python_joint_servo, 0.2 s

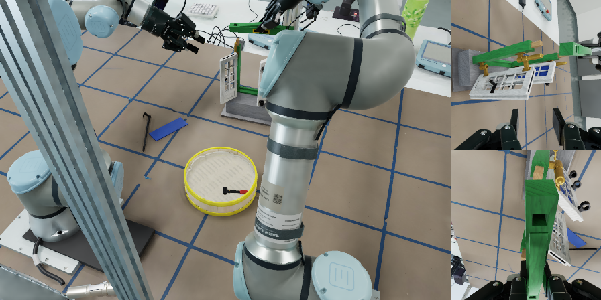R joints 99 -63 64 -99 -57 86, 665 17 343, 1 55 -84, -96 -22 -15, 20. L joints -71 -89 -115 -65 32 11, 549 180 309, 30 -80 -52, -2 -55 83, 43. Camera -367 -279 928, 63 26 -73, 37 -93 0
right.servo_j([1.735, -1.103, 1.110, -1.722, -0.998, 1.506])
right.gripper.move(0.020)
left.servo_j([-1.237, -1.553, -2.005, -1.133, 0.553, 0.188])
left.gripper.move(0.043)

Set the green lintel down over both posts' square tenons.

right.servo_j([1.717, -1.014, 1.042, -1.650, -0.962, 1.622])
right.gripper.move(0.000)
left.servo_j([-1.300, -1.668, -2.020, -0.768, 0.590, 0.628])
left.gripper.move(0.042)
